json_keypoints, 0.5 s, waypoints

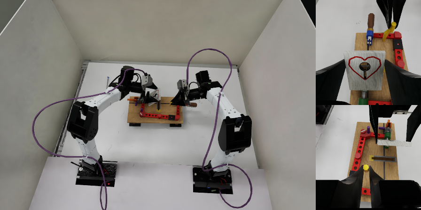R 332 -80 195, -10 95 -29, 99 10 0, 11. L 390 9 177, 3 -97 -25, -100 -3 -2, 76. Camera -108 -23 984, 47 2 -88, 5 -100 0
{"right": {"points": [344.5, -194.1, 230.1, 317.1, -81.6, 195.1, 347.5, -78.4, 195.0]}, "left": {"points": [385.8, 125.5, 207.7, 341.8, 8.1, 176.5, 437.6, 10.8, 178.2]}}

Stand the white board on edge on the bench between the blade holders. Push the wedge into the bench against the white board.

{"right": {"points": [344.5, -194.1, 230.1, 322.4, -81.0, 195.1, 342.3, -78.9, 195.1]}, "left": {"points": [382.8, 130.8, 194.4, 346.9, 14.2, 161.9, 425.1, 16.2, 162.4]}}
